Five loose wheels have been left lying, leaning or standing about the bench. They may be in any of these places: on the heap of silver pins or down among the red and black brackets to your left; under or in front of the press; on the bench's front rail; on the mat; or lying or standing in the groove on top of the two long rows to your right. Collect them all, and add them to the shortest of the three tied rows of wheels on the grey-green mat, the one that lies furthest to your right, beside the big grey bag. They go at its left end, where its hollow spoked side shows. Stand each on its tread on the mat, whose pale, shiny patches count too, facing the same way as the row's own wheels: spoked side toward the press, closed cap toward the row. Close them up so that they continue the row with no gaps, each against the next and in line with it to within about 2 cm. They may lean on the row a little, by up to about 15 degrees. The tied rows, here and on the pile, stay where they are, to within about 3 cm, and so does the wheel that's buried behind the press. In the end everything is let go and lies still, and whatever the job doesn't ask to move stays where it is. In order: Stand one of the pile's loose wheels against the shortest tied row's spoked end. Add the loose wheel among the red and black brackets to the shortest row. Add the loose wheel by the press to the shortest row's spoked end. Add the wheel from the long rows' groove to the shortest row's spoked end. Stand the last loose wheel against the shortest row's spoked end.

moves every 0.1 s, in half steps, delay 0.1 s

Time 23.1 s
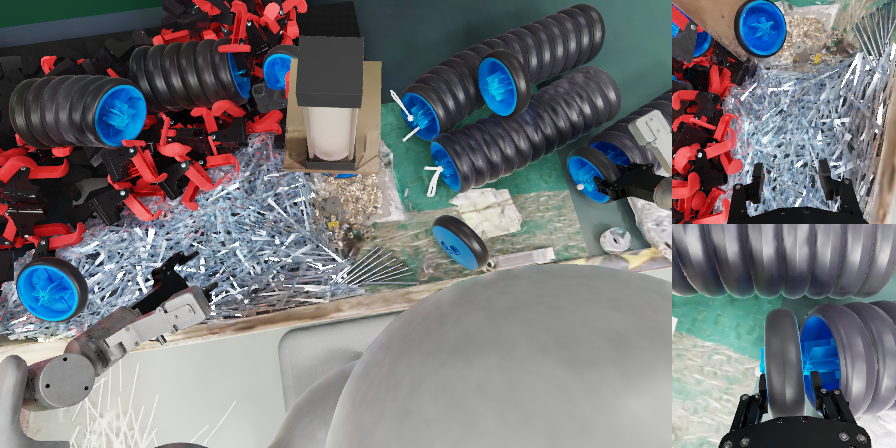C575 R631710332489583555586481547039e623652216 L444686281542566562547542423052e421625163

R497488490511526483500
R495484492514526481509
R495486490514524479509
R498486494512518481506
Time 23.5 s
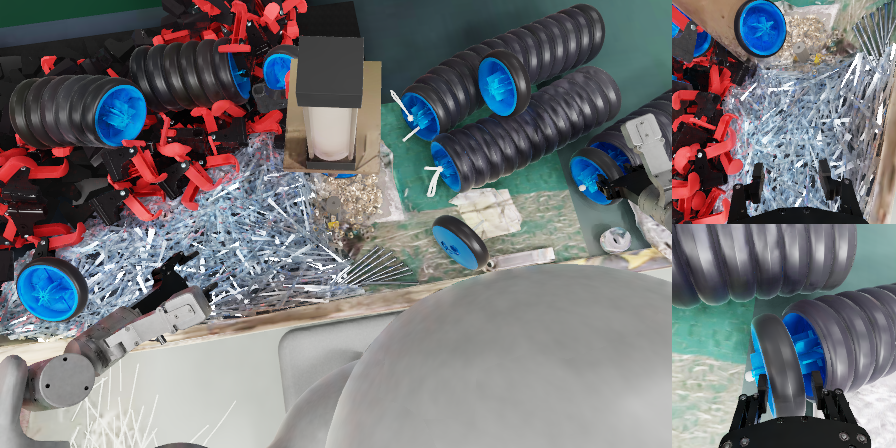C575 R632707331512577562589464528044e614657210 L444686281542566562547542423052e421625163

R502490498509514483500
R514494505507508491500
R515498509504502498500
R525498512
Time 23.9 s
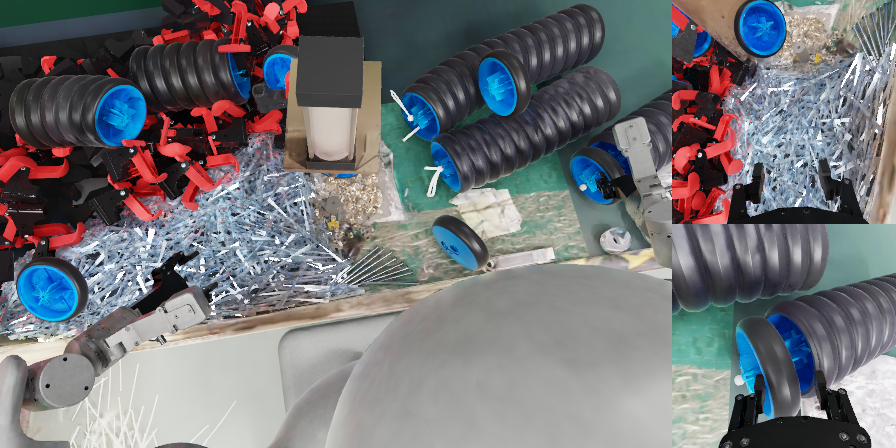C575 R633705331524572566587454519047e608660208 L444686281542566562547542423052e421625163

R525500514
R519498512
R515498507
R502496500
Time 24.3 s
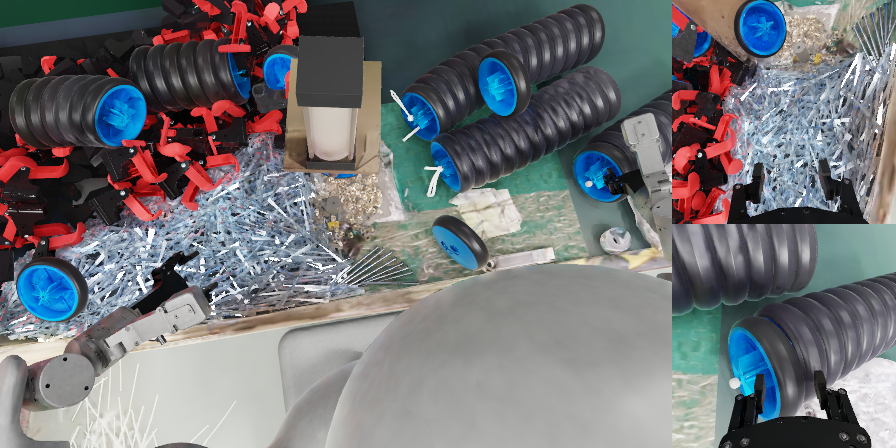C575 R637705333524571566587453518047e609660210 L444686281542566562547542423052e421625163

R491496493
R481484488496496506500
R475478484489490513500
R485460491486484519509
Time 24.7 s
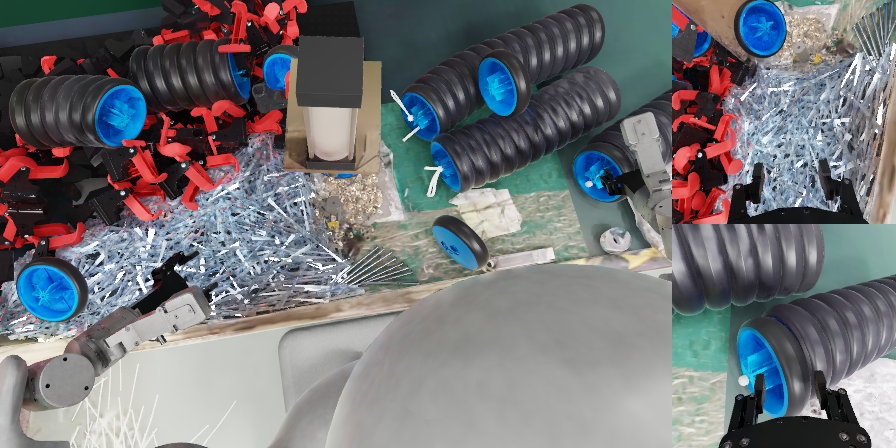C575 R633703332520574565588458521047e611659210 L444686281542566562547542423052e421625163

R492456495486482523508e559466521
R506456500486482521506e558464529
R508464501484482523500
R512470505489488515500
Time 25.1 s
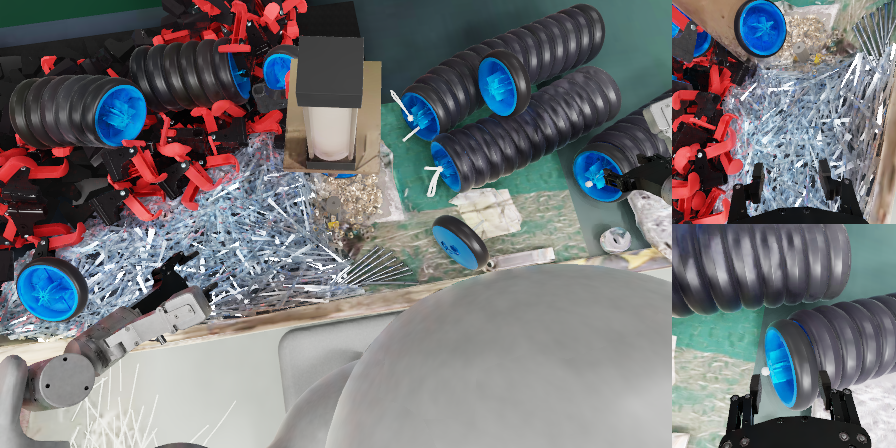C575 R630696330497582557590477537055e621653213 L444686281542566562547542423052e421625163

R513478507493492508500
R506490502498496504500
R506494502
hold
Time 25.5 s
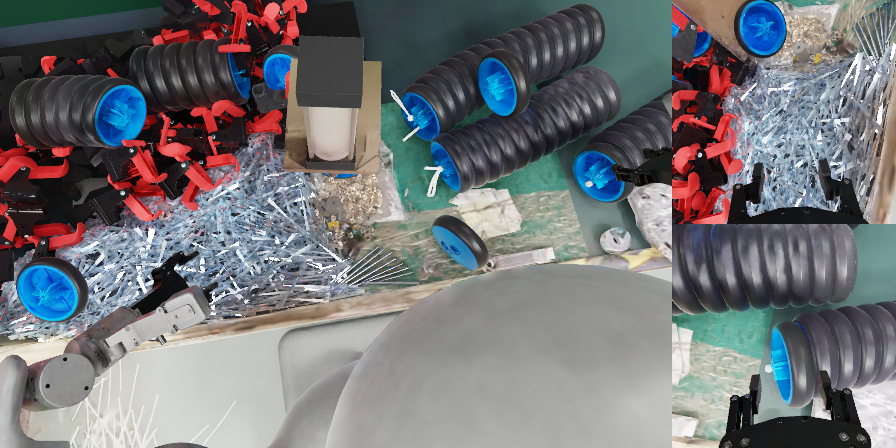C575 R631693331489584553589484542055e627649217 L444686281542566562547542423052e421625163

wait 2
L496500504e500502502
L485500513502490498500e502506500
L468502528506478498500e510514499
L451502538510468497500e518522497
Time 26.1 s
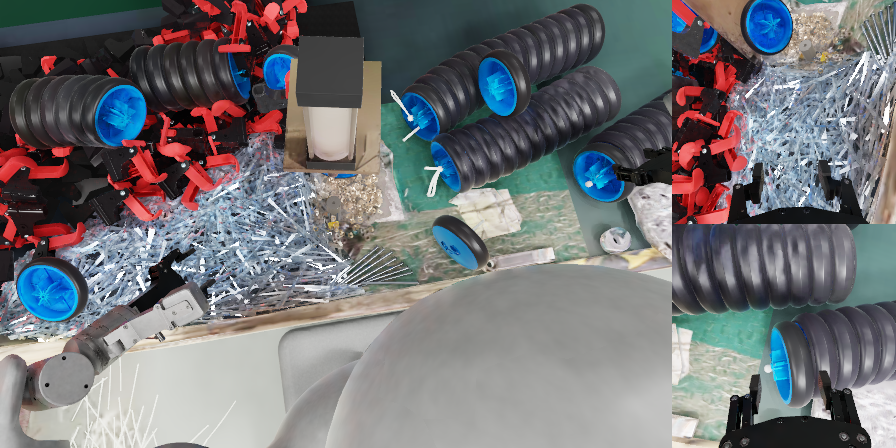C575 R631693331489584554589484542055e627649217 L441686284537565566553543427052e422627163

L434502545512458497500e522530498
L418506548514450497500e528536498
L404508543516446497500e532544501
L393514534514440497500e538548503
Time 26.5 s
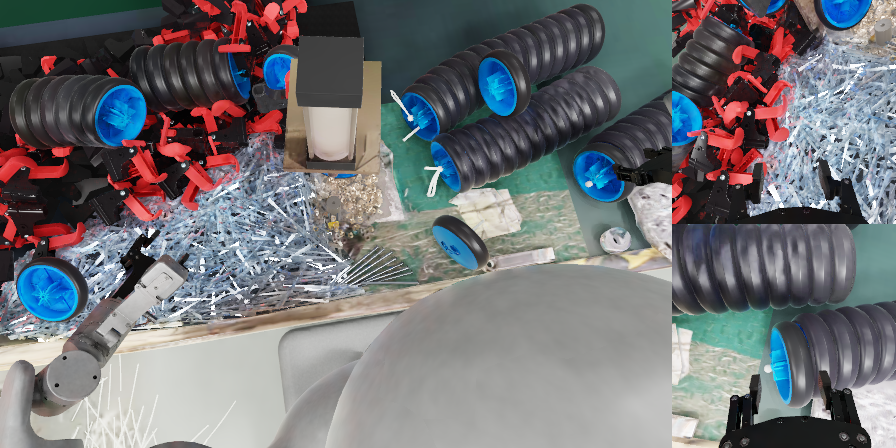C575 R631693331489584554589484542055e627649217 L424686293512557581575549455052e428633163

L388520521512436499500e540552507
L389528507512434501500e543554511
L394536494508434501500e545556516
L403542478504436500500e546556522
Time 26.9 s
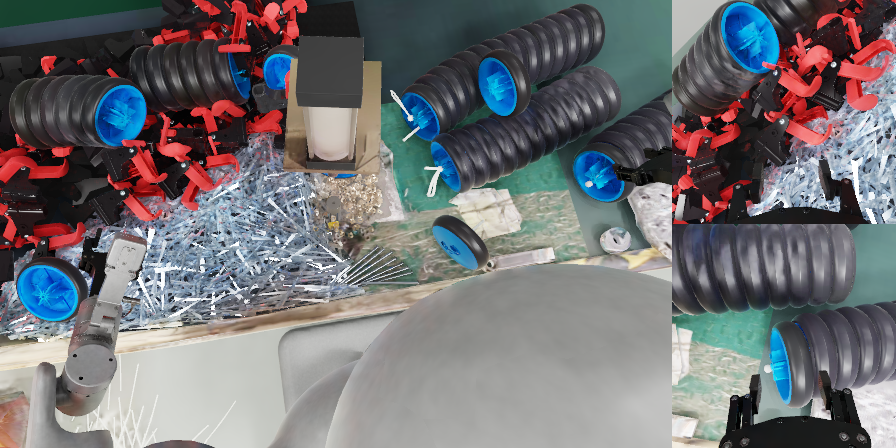C575 R631692331489584554589484542055e627649217 L403691295476551583585552493052e435642164

L418544469502438502500e548556526
L437548461498442504500e548554530
L457548459496448504500e547550534
L473546458492452505500e545546536
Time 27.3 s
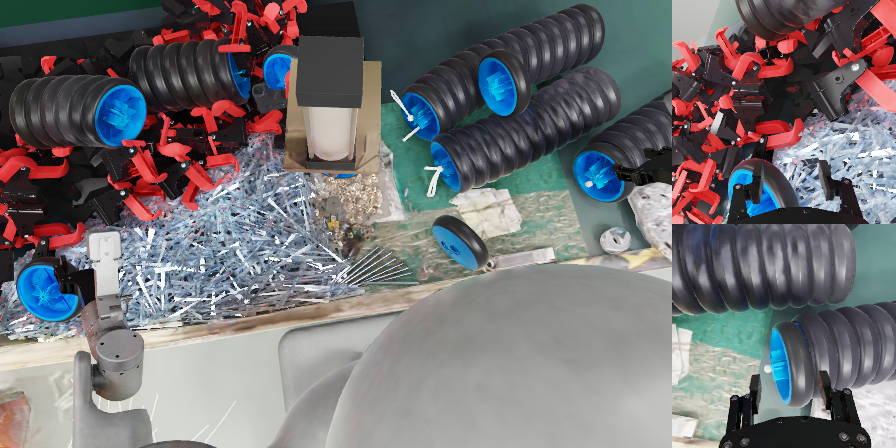C575 R631692331489584554589484542055e627649217 L386700287440549563578555530052e444653170

L491542459490456505500e545544540
L505532466490464505500e541538539
L514526473488470505500e537532537
L518518481487476507500e533528537
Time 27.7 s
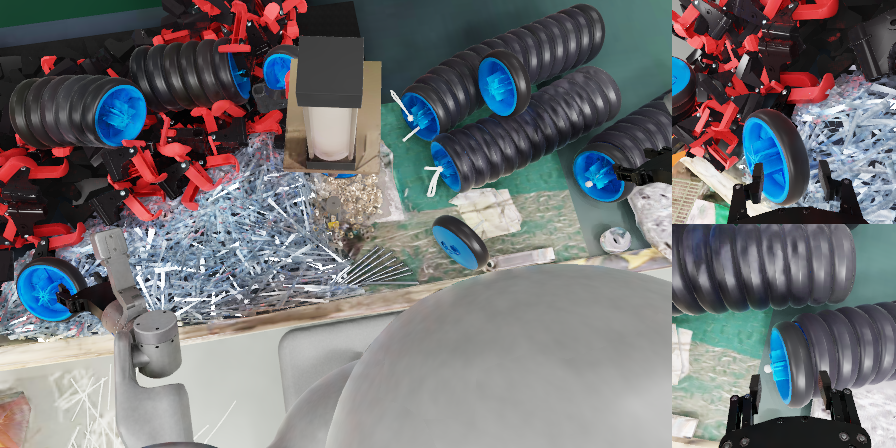C575 R631692331489584554589484542055e627649217 L383707277422549538562563547052e453661177

L521512490490480505500e529524534
L521508492492486503500e524518528
L518506497494490502500e519512520
L510504499496494502500e511508513
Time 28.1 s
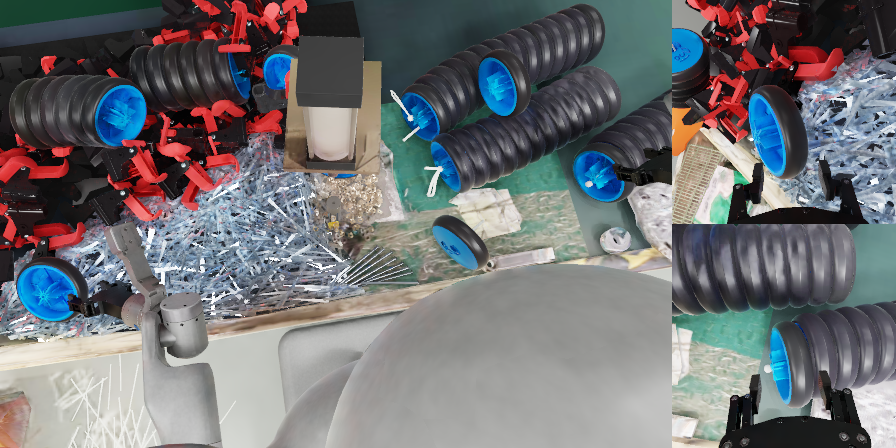C575 R631692331489584554589484542055e627649217 L387708274415548522552570549052e458665183

L506502502e504504506
hold
hold
hold
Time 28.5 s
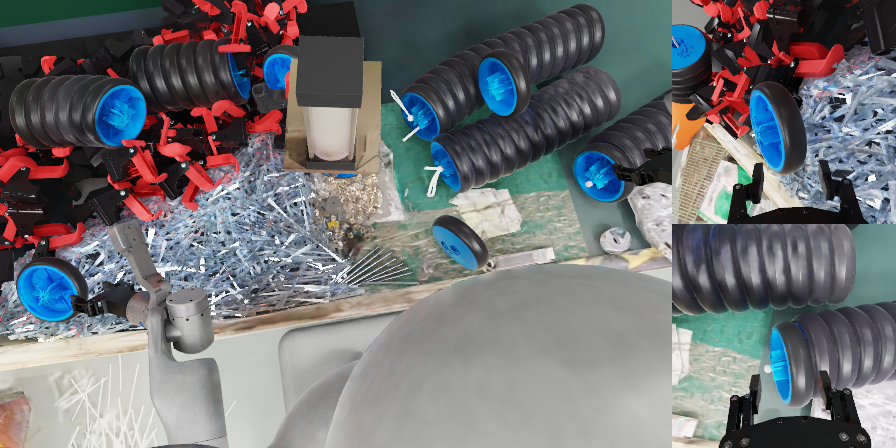C575 R631692331489584554589484542055e627649217 L388708274415547521551570550052e459666184

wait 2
L496504502500500498508
L492504503500498498508
L488502503500498500506
L488502505502498500500
L488502503502498498500
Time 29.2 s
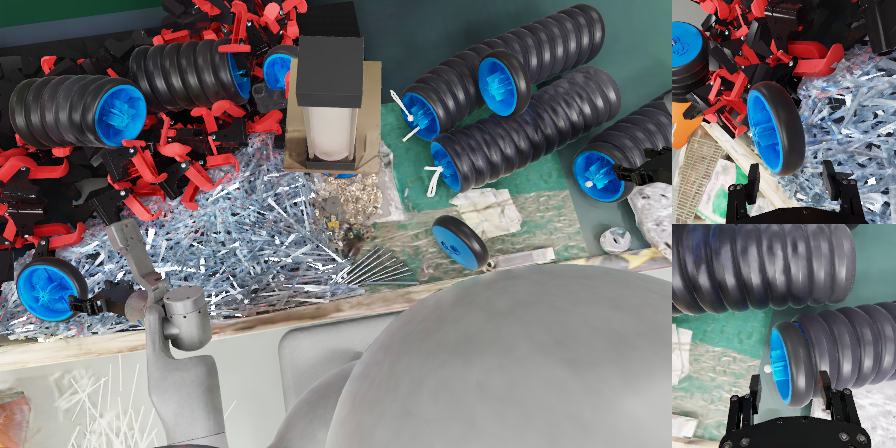C575 R631692331489584554589484542055e627649217 L387709275415548520552569550060e459666185

L488502503
L488500503500498498500
L490502503
L490500505
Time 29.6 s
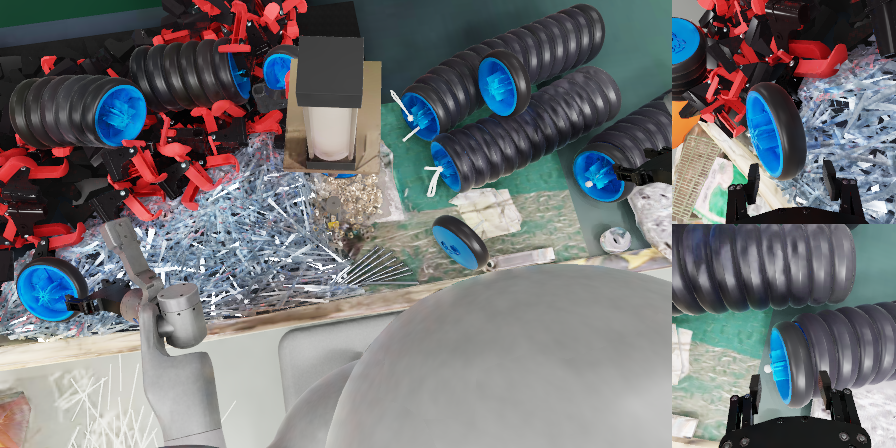C575 R631692331489584554589484542055e627649217 L385710275416550519552568551060e458667186

L490502503500498500500
L488502503
L488502503500498498500e483500507
L488502503502498498500e483500507
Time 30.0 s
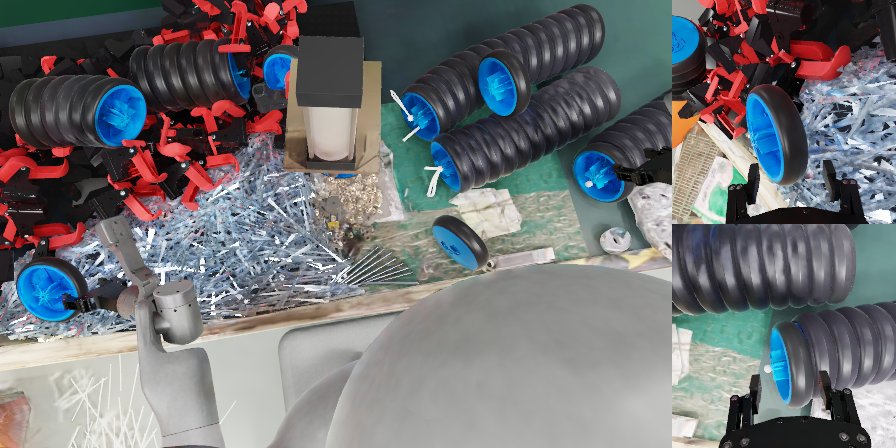C575 R631692331489584554589484542055e627649217 L383711276416551518552568552060e457667188

L486498505
L488502503500498500500
L488502503
L488502505500498498500
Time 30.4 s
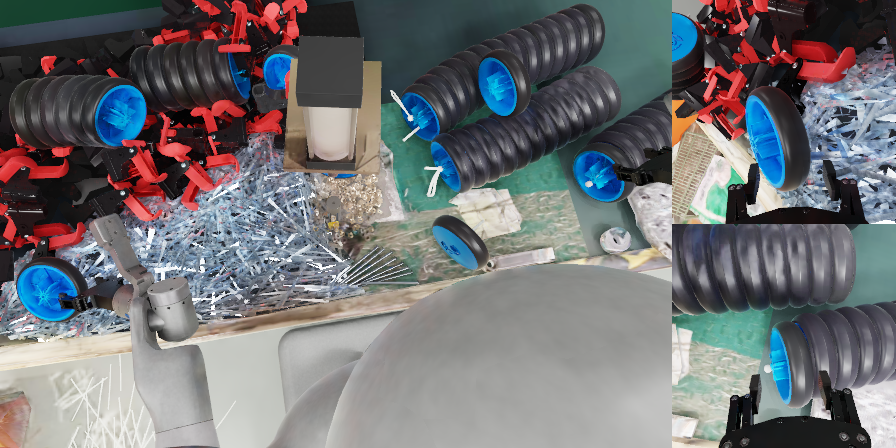C575 R631692331489584554589484542055e627649217 L381711276416551518552567553060e455667189

L488502503
L490500503
L492502501500498500500
L490502503
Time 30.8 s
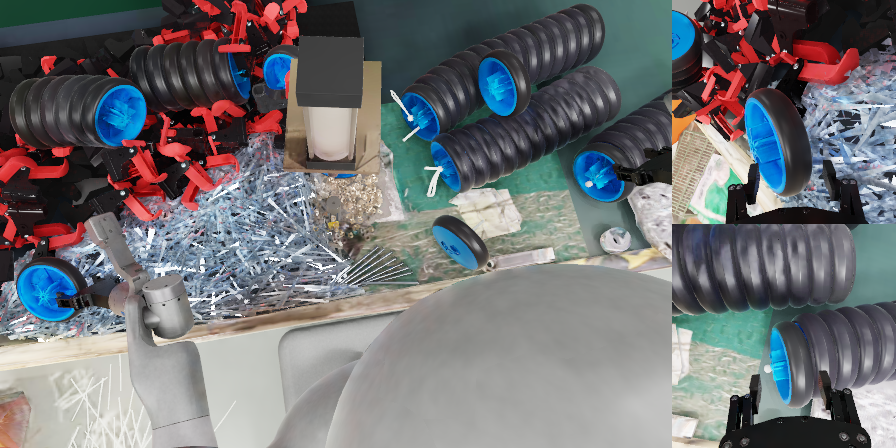C575 R631692331489584554589484542055e627649217 L379712277416552517552567553060e455668190

L490502503
L490504501
L488504503
L488504503
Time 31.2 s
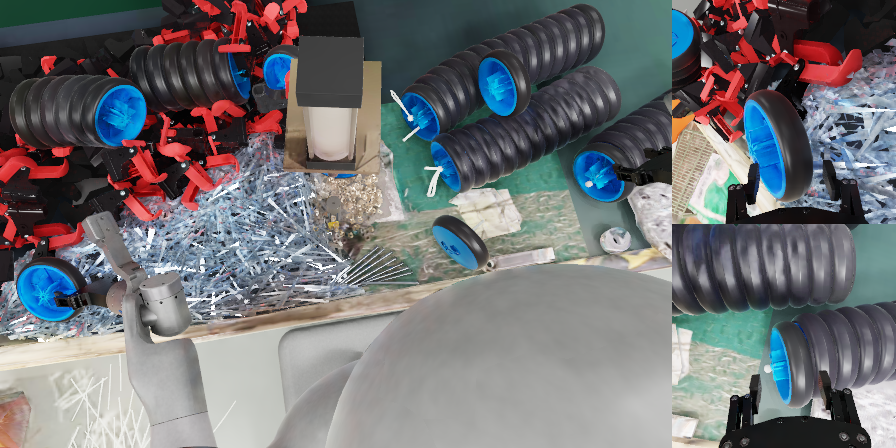C575 R631692331489584554589484542055e627649217 L378713277416552516552567553060e454668191

L490502503
L490502501
L488502503
L488504503
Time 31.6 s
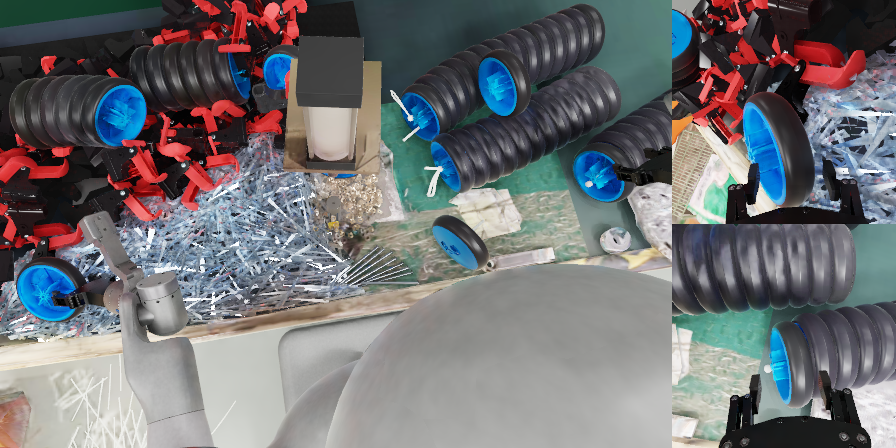C575 R631692331489584554589484542055e627649217 L376714277416552516552567553060e453668192

L490504503
L492504501e484496501
L492506501e482496501
L492506501
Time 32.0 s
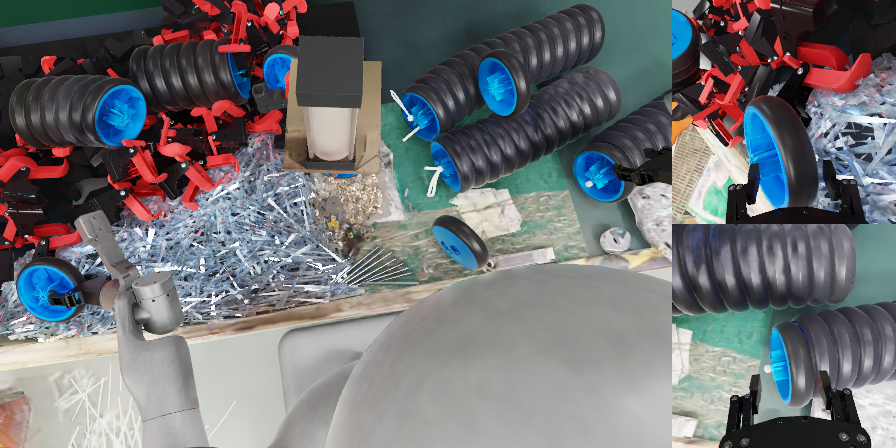C575 R631692331489584554589484542055e627649217 L374715278416551516551567554060e451668192

L494508502
L494508502
L500500500
L500500500500500500500
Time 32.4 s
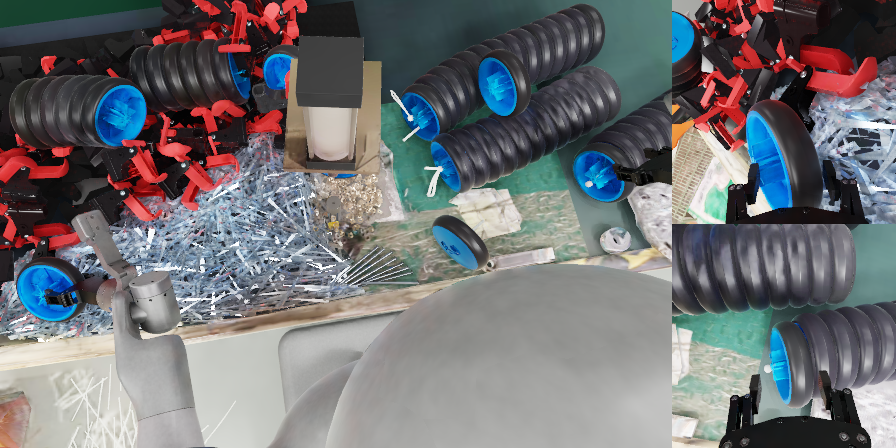C575 R631692331489584554589484542055e627649217 L373714278415551516551567554060e450667193

hold
hold
hold
hold
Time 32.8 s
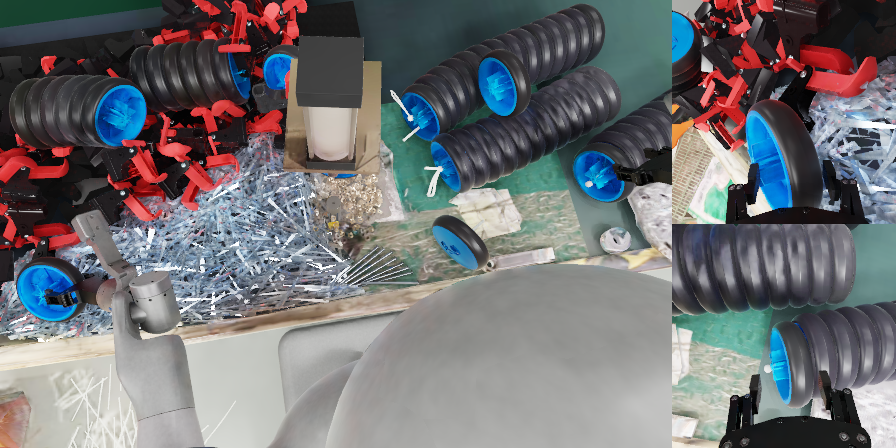C575 R631692331489584554589484542055e627649217 L373714278415551516551567554060e450667193

L500500500500500500460
L500500500500500500460
L500500500500500500467
L500500500500500500475
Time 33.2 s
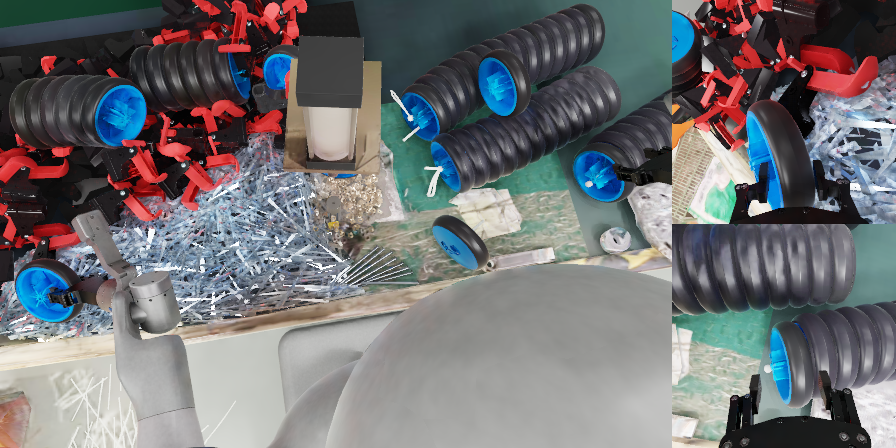C575 R631692331489584554589484542055e627649217 L373714278415551516551567554041e450667193

L500500500500500500476
L500500500500500500476
L498492500
L496482500500500496490
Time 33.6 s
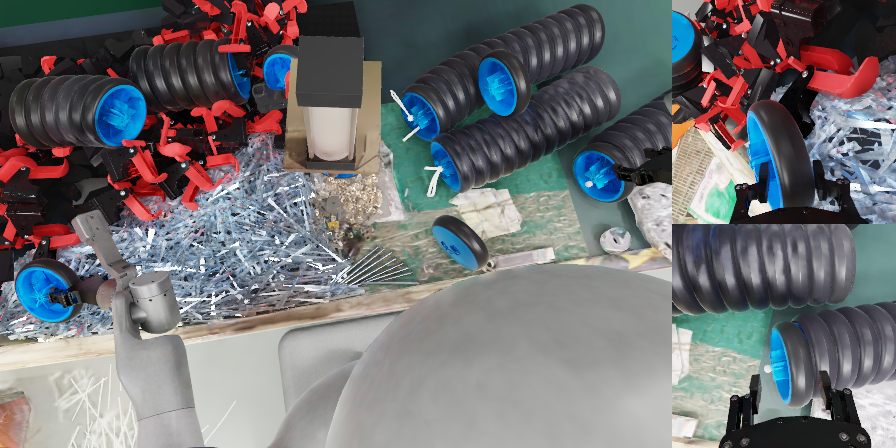C575 R631692331489584554589484542055e627649217 L373714278415551516551567554041e449667193

L484460499
L472442498
L470448498502500504479
L472462498500500504481
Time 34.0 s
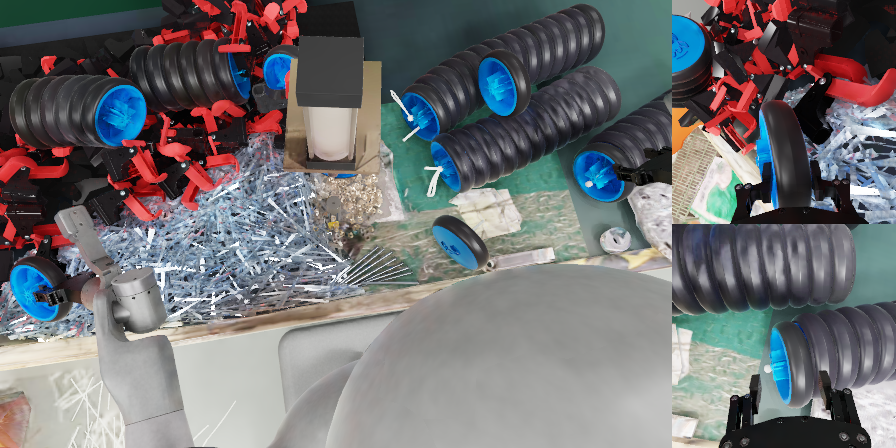C575 R631692331489584554589484542055e627649217 L370707278417553516552566554035e447667192

L484480497500500502482
L492486499502498502482
L498494500
L498496500
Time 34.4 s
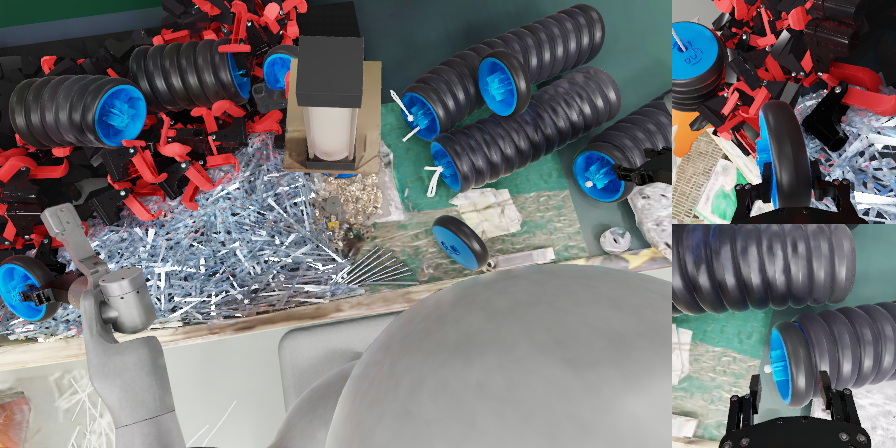C575 R631692331489584554589484542055e627649217 L368704278416552516552566554035e446666192

L498496500
L498496500
L498496500
hold
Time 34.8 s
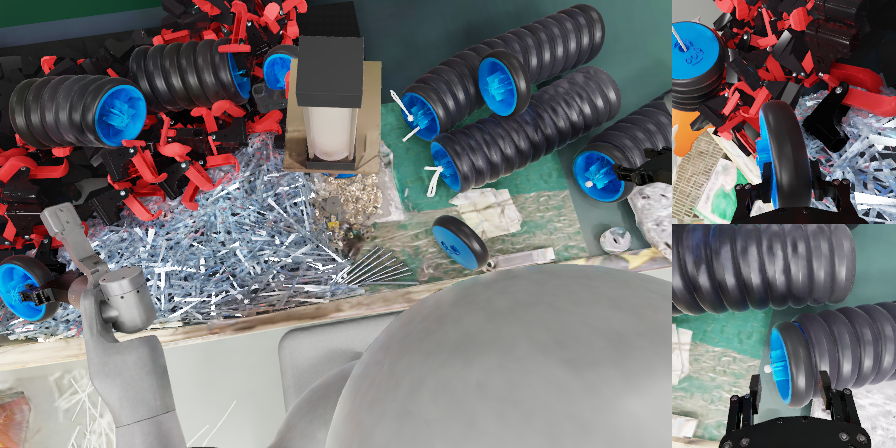C575 R631692331489584554589484542055e627648217 L367704278416552516551566554035e446665190

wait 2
R484492495498498506500 L518498501502510504490
R469482492495496512500 L538498503503518510490
R459474489493496513500 L560504499501526514490
R457472489493496513500 L570502500503530518490
R451470488493494515500 L574504500503532518490
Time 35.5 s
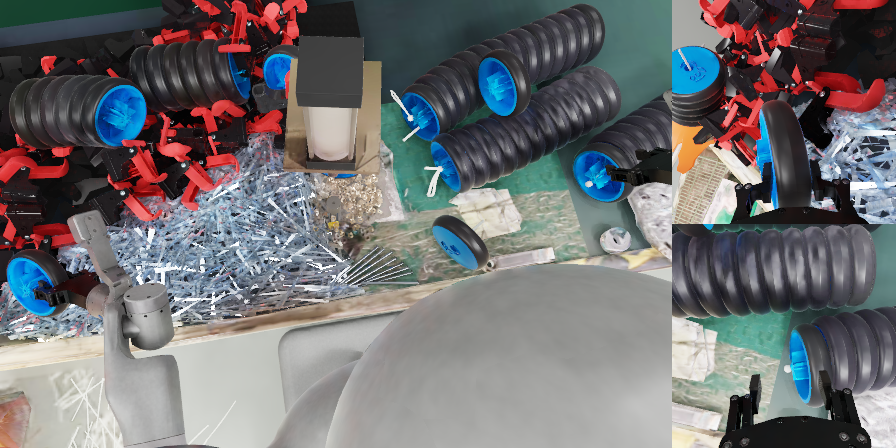C575 R625689329481585550589494545055e629647218 L376702279415543529552569550035e446663183

R449468486493494517500 L576506498503532518490
R467476491495496510500e520476502 L550504498501522510490
R463478491495498512500e520476502 L552506498499522510490
R451480482491496515500 L564498503505528516490
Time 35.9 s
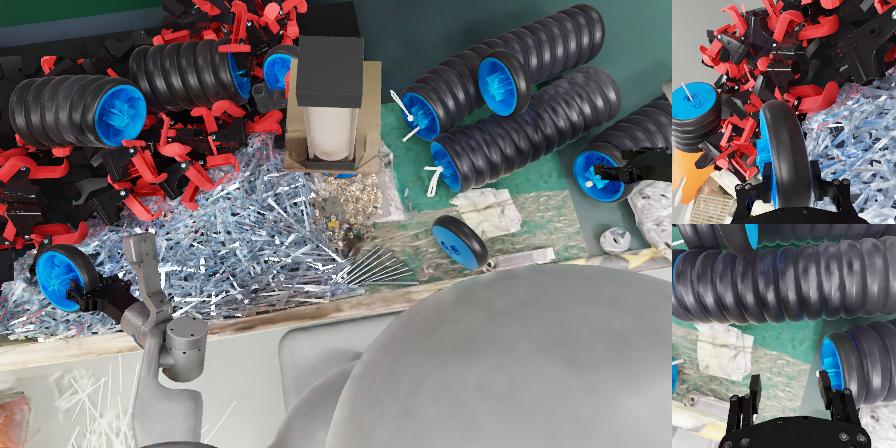C575 R615684327470584545588506547055e631645219 L388702279418533546553574542035e445656174

R463484489493496511500 L552508498501522510490
R461484489495498512500 L548510496499522512490
R445480484493498517500 L562500503505528518490
R455484488495498514500e512484501 L550510496501520510490
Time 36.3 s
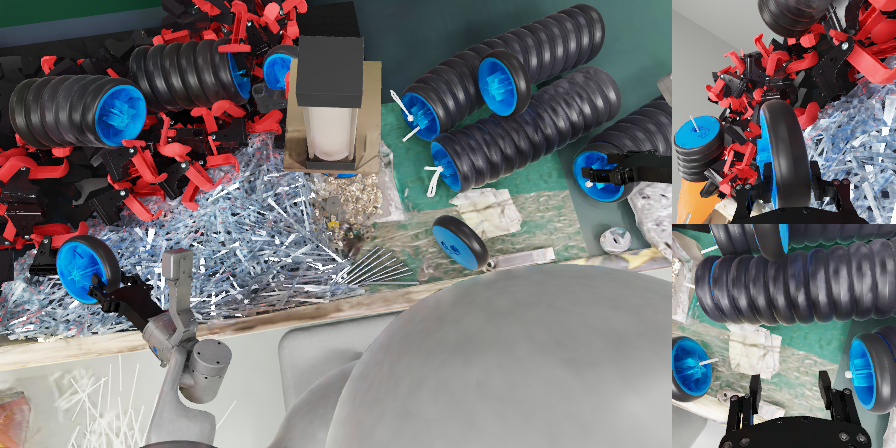C575 R607680324461583540586517548055e633642220 L399701280424521561551579535035e443652170

R457486489495498514500e516478499 L550508498499520508490
R449490480491496515500 L564500503503528514490
R461492485493498511500 L552506498501522510490
R461498483491498509500e520464496 L550508498501522510490
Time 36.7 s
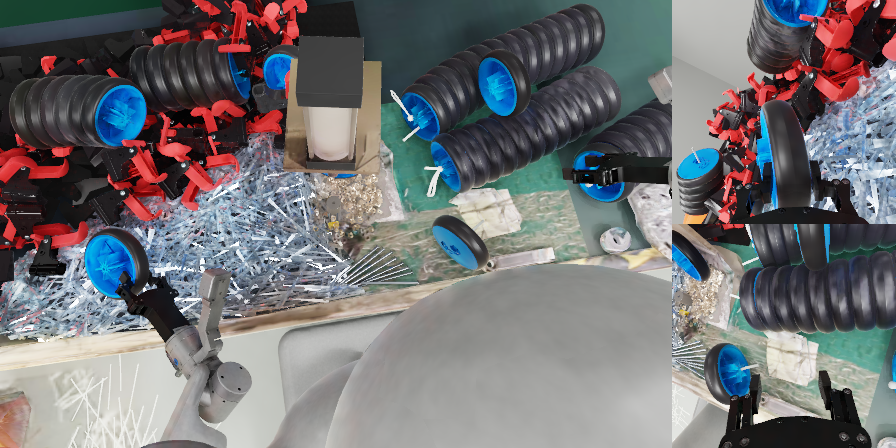C575 R596677321450579536582530548055e635639220 L411701281434514574549582529035e440649168

R448496478491498515500 L564502505503530514490
R459500481493498509500 L552506500501524510490
R457502481493500511500e506488494 L552506500501522510490
R446500478491500517500e504490494 L566502503503528512490
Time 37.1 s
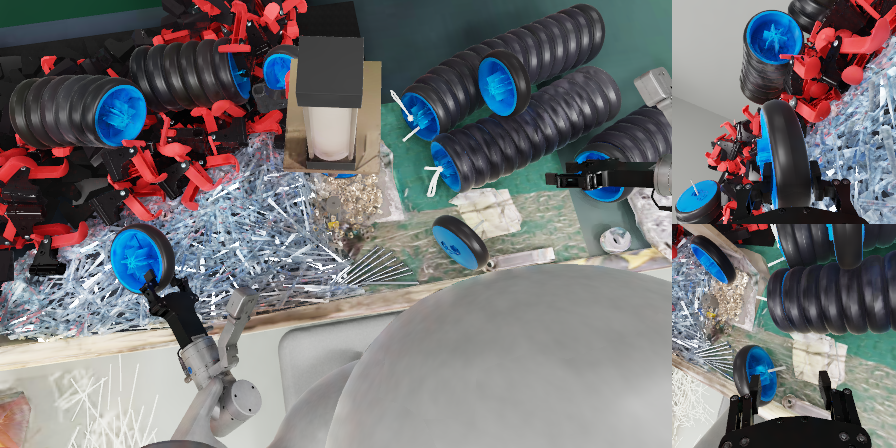C575 R586675318442575532578541547055e638635219 L423701282448506585546586522035e437647168

R457502481493500511500 L552504502501522508490
R457504483493500511500 L552504502501522510490
R443502479492500519500e491512493 L566500505505530514490
R455502482495500516500 L552504504503524510490
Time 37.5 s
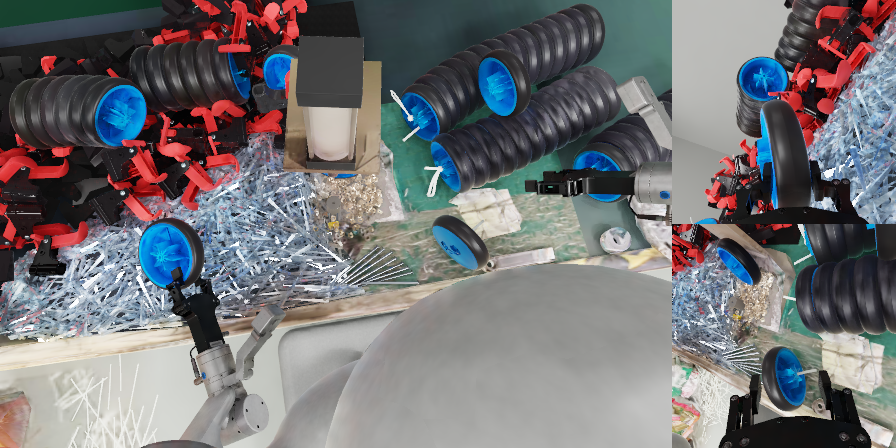C575 R578676314435571528574551544055e637635218 L434700283462500593543589517035e434647169

R455504482495502514500 L550504504501522508490
R443506479495502518500e493508489 L566500507503528510490
R451504484495502516500e503492492 L554502504503524508490
R458512479493502511500 L554502506505522508490
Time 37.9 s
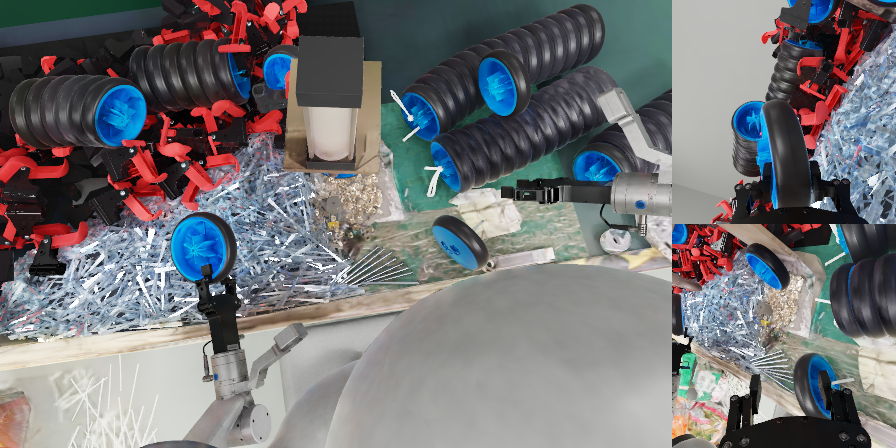C575 R567676311427563527568561540055e635638216 L447700284481495598539591512035e431647172

R448512476493502515500 L566500507505528510490e497508512
R451508480495502516500e503492492 L556502506504524506490
R453506484497502514500e512480497 L552504506504522506490
R452518474493500513500 L567502509505528510490
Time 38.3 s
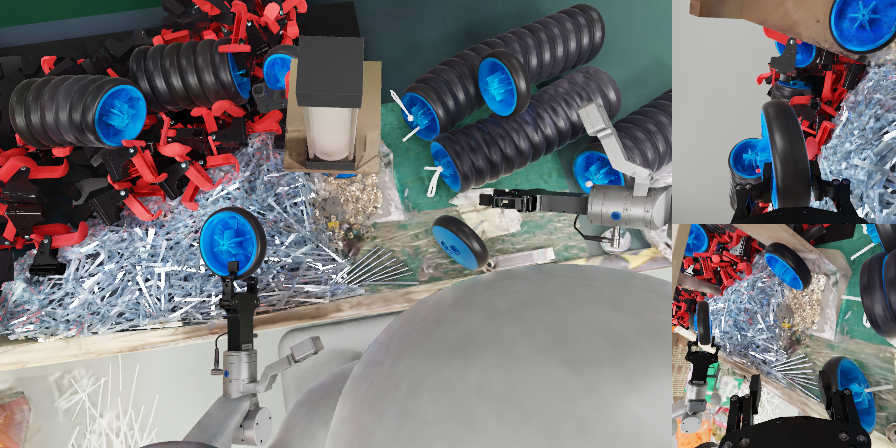C575 R559677308422557527562569537055e635638215 L458700286497491600536593509035e430649174

R456516476493502513500 L556502506503524508490
R455514480495504514500e502494496 L554502508506524506490
R447512480497504518500e502496496 L565502509507528509490
R458518475495500512500 L556502508506524506490
